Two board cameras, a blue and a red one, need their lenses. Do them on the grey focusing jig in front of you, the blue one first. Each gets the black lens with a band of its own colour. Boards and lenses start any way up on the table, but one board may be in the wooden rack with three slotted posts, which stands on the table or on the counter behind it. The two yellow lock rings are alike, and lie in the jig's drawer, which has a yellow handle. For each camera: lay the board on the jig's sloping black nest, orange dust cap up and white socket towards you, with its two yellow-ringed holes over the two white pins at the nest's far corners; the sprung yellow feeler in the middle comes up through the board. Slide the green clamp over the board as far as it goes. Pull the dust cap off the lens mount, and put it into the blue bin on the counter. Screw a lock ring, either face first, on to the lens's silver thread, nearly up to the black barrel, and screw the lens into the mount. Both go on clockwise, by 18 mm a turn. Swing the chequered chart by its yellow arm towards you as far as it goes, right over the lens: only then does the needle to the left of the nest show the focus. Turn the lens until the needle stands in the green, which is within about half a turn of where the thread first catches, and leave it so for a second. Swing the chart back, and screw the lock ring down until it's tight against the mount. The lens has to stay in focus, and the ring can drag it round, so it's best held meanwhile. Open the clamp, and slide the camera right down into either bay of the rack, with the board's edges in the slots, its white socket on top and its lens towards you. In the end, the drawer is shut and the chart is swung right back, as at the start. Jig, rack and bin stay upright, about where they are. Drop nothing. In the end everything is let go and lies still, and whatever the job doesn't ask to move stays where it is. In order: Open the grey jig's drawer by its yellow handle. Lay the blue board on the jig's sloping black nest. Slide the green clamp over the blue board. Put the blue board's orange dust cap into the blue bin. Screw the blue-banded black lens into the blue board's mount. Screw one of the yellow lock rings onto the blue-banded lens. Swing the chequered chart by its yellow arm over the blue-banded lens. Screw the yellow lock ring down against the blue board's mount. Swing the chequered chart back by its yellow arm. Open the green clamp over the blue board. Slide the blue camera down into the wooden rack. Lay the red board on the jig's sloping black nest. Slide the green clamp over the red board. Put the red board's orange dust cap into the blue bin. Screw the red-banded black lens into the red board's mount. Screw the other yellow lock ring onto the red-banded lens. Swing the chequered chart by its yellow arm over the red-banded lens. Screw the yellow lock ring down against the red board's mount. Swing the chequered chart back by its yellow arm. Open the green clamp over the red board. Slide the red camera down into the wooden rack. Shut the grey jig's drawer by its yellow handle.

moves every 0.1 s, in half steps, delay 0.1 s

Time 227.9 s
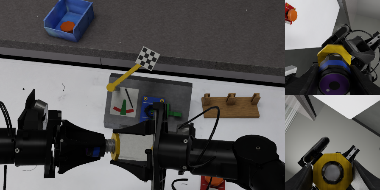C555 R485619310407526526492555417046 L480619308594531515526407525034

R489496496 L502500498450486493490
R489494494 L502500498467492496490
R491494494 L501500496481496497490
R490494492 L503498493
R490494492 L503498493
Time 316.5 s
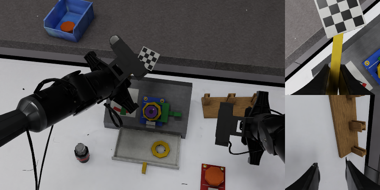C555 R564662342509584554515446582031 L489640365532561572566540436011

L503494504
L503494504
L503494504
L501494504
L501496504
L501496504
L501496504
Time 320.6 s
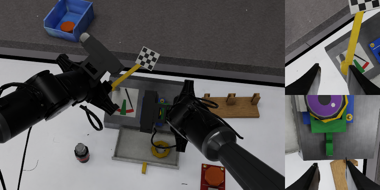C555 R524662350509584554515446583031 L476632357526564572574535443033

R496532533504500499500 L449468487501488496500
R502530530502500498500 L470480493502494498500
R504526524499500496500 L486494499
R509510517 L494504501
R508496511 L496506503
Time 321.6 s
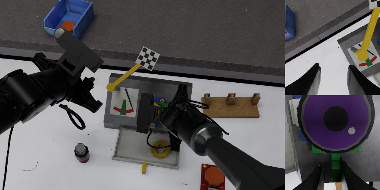C555 R523671355509584553515446583014 L468626355522563574579533448033

R506492497
R506494497
R506494499
R506494499
R506494497
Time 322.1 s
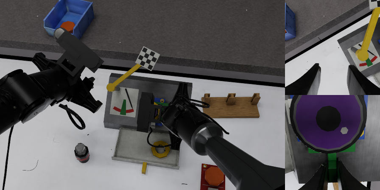C555 R523671355509584554515446582010 L468626355522563574579533448033

R504496497
R504496499
R514498499
R524500498
R532502496
R539502493
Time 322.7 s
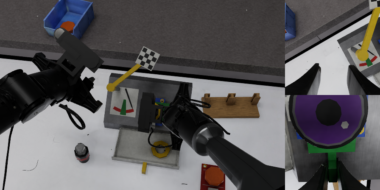C555 R524671355509584554515445582010 L468626355522563574579533448033

R531502494
R528500495
R526500495
R526500495
R524500496
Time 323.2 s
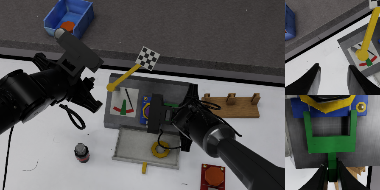C555 R529671354510584554515445582010 L468627355522563574579533448033

R522500496
R521498494
R521498494
R521498494
R521498494
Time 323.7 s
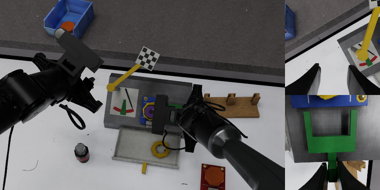C555 R531671354509583555515445582010 L468627355522563574579533448033

R520498496
R520498496
R520496496
R520498496
R520498496
R520498496
R520498496
R520496496
R520498496
R520498496
R520496496
R520498496
R520498496498502498521
R520496496498502498521
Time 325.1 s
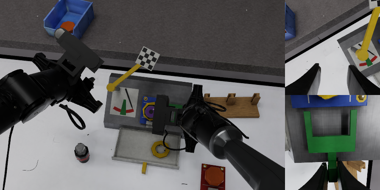C555 R532671354509583555515445582014 L468627355522563574579533448033

R514498497500500500513
R496508501
R486512501
R486508503
R483500485496500503500
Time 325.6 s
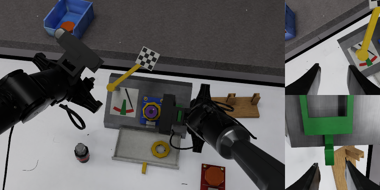C555 R536669353511583554515445582030 L468627355522563574579533448033

R482494467493502503500
R464468462495500515525
R447442467499500525525
R427432479507496537513
R416434487512494544500
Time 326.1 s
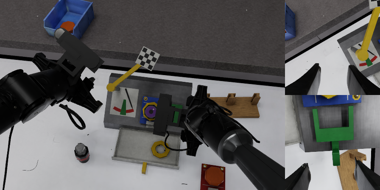C555 R529664348503585553520448583054 L468627355522563574579533448033

R411446494517496550500
R412458496518498552500
R418466497520502551500
R424468498520506553500
R439462501522512553500
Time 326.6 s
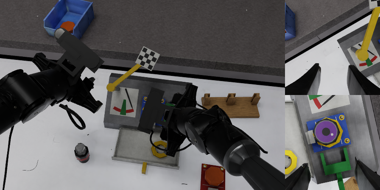C555 R514657346478577560535449579054 L468627355522563574579533448033

R450456505525518554500
R467450508528522552500
R479448510530524549500
R492466512531526543500
R501484514529526537500
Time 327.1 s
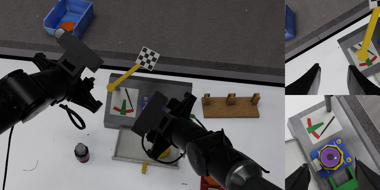C555 R506653345464560572557453567054 L468627355522563574579533448033

R502500512521518525500
R502506510514512518500
R500510508507508513500
R497512507506506509500
R495510507505504507500
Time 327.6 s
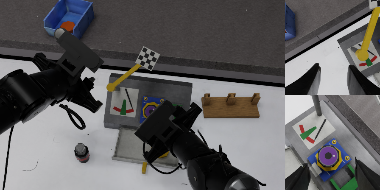C555 R507654345465550579568456558054 L468627355522563574579533448033

R493510507505504507500
R495510507503504507500
R495508507505504507500
R496502509505504507500
R494498509507502505500
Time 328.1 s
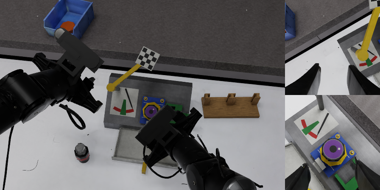C555 R507658344466551579570457558054 L468627355522563574579533448033

R494494509507502505500
R494494511507502505500
R494492511507502505500
R494492511507502505500
R494492509505502505500
R495494507
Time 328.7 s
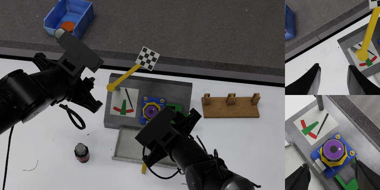C555 R507658344466550580570457557054 L468627355522563574579533448033

R497494505
R499494504
R498494502
R498496502
R498496502
R500496502
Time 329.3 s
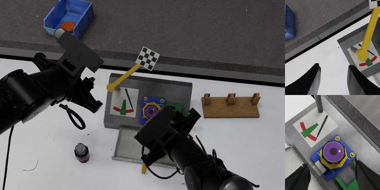C555 R506658345466548581571458556054 L468627355522563574579533448033

hold
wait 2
R493492516513492504500
R483482530526482509500
R483500540520488508500
R488520545507496507500
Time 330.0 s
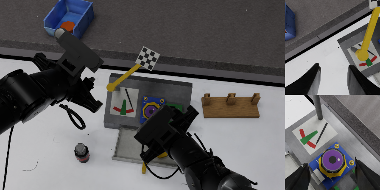C555 R504657347461542582570456556054 L468627355522563574579533448033

R493528540496502503500
R496528535496504503500
R500514520
R504506509
R505498503
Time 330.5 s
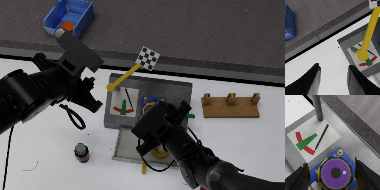C555 R502663354459541582570457557054 L468627355522563574579533448033

R505494503
R505492503
R507492503
R505492503500502500460
R505494503500502500460
R502494502500500500460
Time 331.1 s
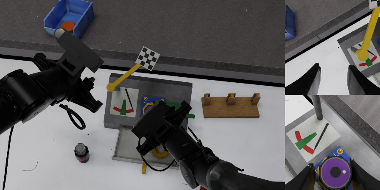C555 R502663354460541582571457556037 L468627355522563574579533448033

R500498498500500500467
R498498498500500500467
R500498498500500500467
R500498490496500499490
R499500482494502499490
R505488475492506501490
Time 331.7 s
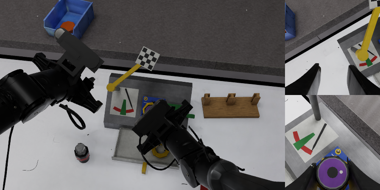C555 R503662354460541582571457556034 L468627355522563574579533448033

R513480469493510503490
R534460465492520512490
R553442466495528517490
R569426475502536524490
R578424483507538527490
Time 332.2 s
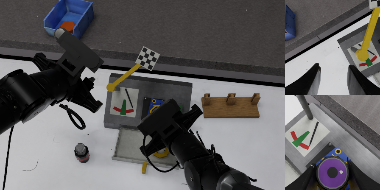C555 R508655349468543584580465549034 L468627355522563574579533448033

R583442497507540525490
R583458509509540525490
R591476519506542521490
R594490521504542522490
R597498516504544520490
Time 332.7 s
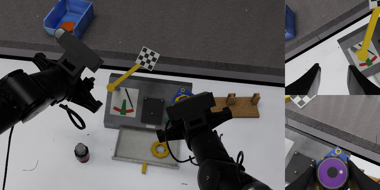C555 R523644349485537592595481523034 L468627355522563574579533448033

R596502512503544518490
R597504506503544518490
R598508502501544516490
R597514496501544514490
R596516492499542514490
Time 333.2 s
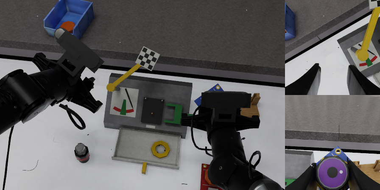C555 R542644352509535593600497491034 L468627355522563574579533448033

R595514488500542512490
R593514485500542512490
R586520490502540510490
R581526499502538510490
R563540512499530506490
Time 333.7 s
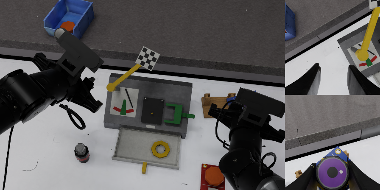C555 R560645350532537587592509463034 L468627355522563574579533448033

R545548524499522504490
R530548527498514500490
R519538525498508498490
R512532520497504496490
R509528517
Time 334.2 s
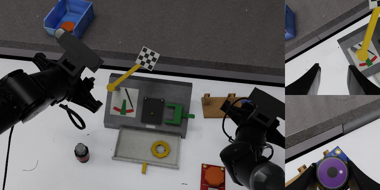C555 R570653352546540579582515445034 L468627355522563574579533448033

R507526515497500494490
R505524513
R501520514497498494490
R503518514
R503516514499498494490
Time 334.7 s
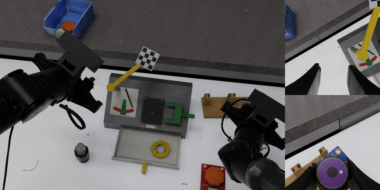C555 R572657353548542577580515442034 L468627355522563574579533448033

R502512510522514528490
R498506509547530564490
R498502509566542589490
R496502509571546598490
R496504509572546600490
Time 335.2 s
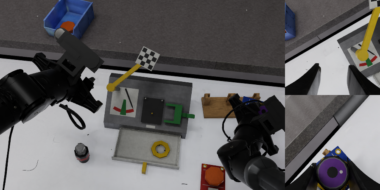C555 R573658354549541577553555436034 L468627355522563574579533448033

R494504509572546600490
R494504509572546600490
R492504510571546598490
R492502510571546598490
R492502510572546600490
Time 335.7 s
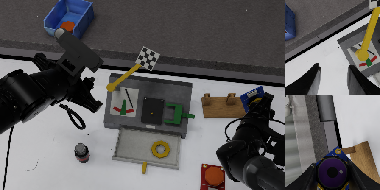C555 R575657354552539576472592472034 L468627355522563574579533448033

R491502508549530566490
R491504508524512530490
R491504508507498503490
R492504510499494494490
R492504510498492490490
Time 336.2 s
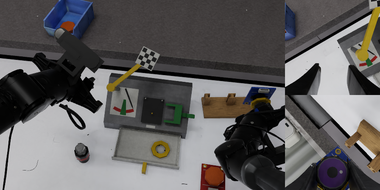C555 R575657353554539575436577506034 L468627355522563574579533448033

R492504510498492490490
R493504507498492490490
R495500505499494492490
R496498503499496496490
hold
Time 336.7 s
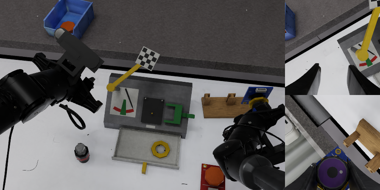C555 R574658354553537576438579504034 L468627355522563574579533448033

hold
hold
hold
R503500514
R504498530
R505502546
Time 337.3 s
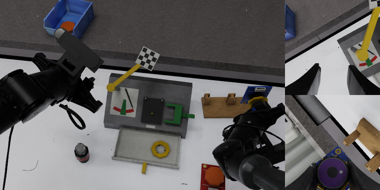C555 R574657355552537577440580503034 L468627355522563574579533448033

R503506550499502504490
R505508538497502505490
R504510530497502505490
R503508526
R503508526
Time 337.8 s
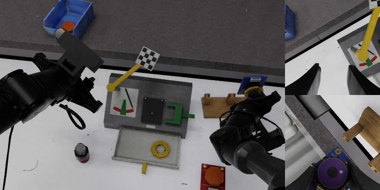C555 R574659364552537577441581502034 L468627355522563574579533448033

R504504520
R504506511
R503510506
R503512504499500504490
R503512506
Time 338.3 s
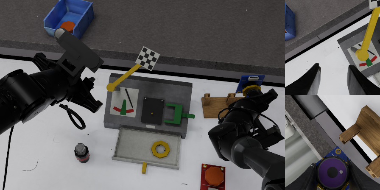C555 R574661366553538576441581501034 L468627355522563574579533448033

R503506506
R501500506503500506490
R501494506503502506490
R501492504503502506490
R501490504503500506490
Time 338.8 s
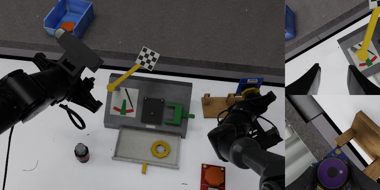C555 R574664366553539576441581500034 L468627355522563574579533448033

R501492504
R502492502
R502492502
R502492502
R500490502
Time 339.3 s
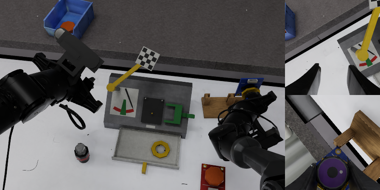C555 R574664366552540576440580500034 L468627355522563574579533448033

R498492502
R500494500
hold
hold
hold
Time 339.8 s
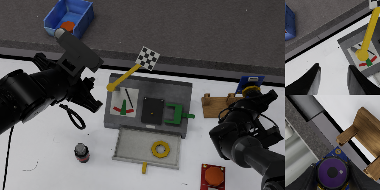C555 R574663367552539576439579501034 L468627355522563574579533448033

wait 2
R500504500
R498506500
R498510498502500500490
R496512499
R496518499
R497524496497500496490
R499524496495500495490
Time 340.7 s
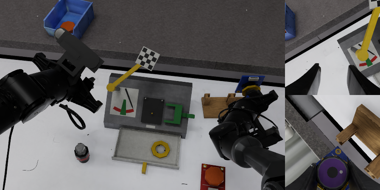C555 R574663367552539577437578503034 L468627355522563574579533448033

R499520496495500495490
R499516496497500494490
R499514496497500494490
R499514496497500494490
R500514498
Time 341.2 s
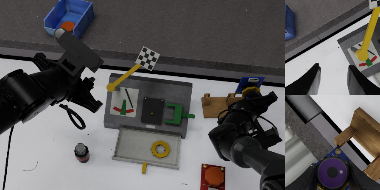C555 R574664367552539576438578503034 L468627355522563574579533448033

R500512498
R500512498
R498510498
R498510498
R498510498
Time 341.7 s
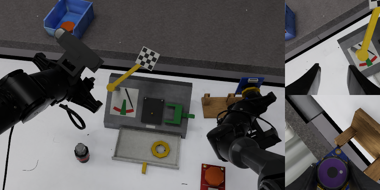C555 R574664367553537576439579503034 L468627355522563574579533448033

R500508498
R498508498
R498508498
R498506498
R498506498
R498506498
R498506498
R500506498
R500506498
R500506498
R498506498
R498504500
R498504500
R500504498
R500504500
R498504500
R498504500
hold
R500508500
R498514502502498500490
R498522500
R498528500
R500532498
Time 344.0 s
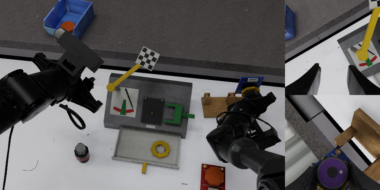C555 R574664367553535577440580505034 L468627355522563574579533448033

R499532496
R499536494492500501490
R499542492490500502490
R500548490488500502490
R500550490488500502490
